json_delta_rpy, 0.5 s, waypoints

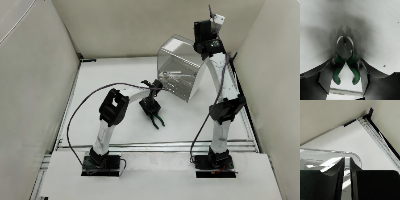R 511 -270 375, 79 -48 -38, -52 -85 0, 9. L 293 23 13, 1 0 -100, 52 -85 1, 46. Camera -184 13 956, 53 2 -85, 0 -100 -3

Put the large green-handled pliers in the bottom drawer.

{"right": {"position": {"x": 0.1, "y": 0.0, "z": -0.1}}, "left": {"position": {"x": 0.9, "y": 0.6, "z": 56.6}, "rotation": {"roll": 0.5, "pitch": 0.0, "yaw": 0.0}, "grip": 0.01}}
